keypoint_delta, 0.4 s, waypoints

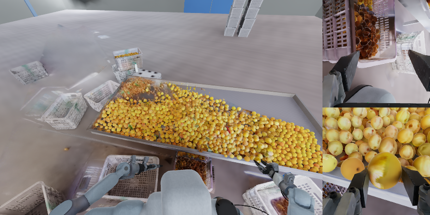R 719 1003 385, -9 47 88, 99 -1 11, 42. L -39 1061 367, 83 50 23, 54 -83 -16, 66. Camera 1504, -2 72 70, 100 2 0

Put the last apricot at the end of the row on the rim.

R507518508508500501496501498 L500500500502496499498504501
